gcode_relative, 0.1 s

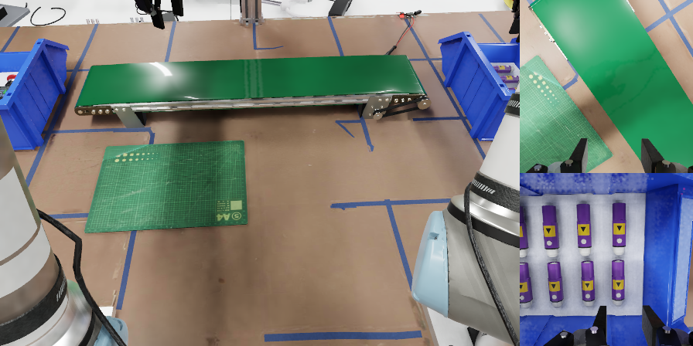R 689 -629 132, 0 -5 -100, 100 -3 0, 33. L 578 160 257, 0 0 -100, 82 -57 0, 50. Camera -131 18 631, 65 -2 -76, -5 -100 -1

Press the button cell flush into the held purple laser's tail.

T1 G91 G1 X-0.2 Y0.3 Z9.2 A0.5 B0.0 C0.0 S32.4
T2 G91 G1 X0.0 Y0.0 Z0.0 A0.0 B0.0 C0.0 S49.9
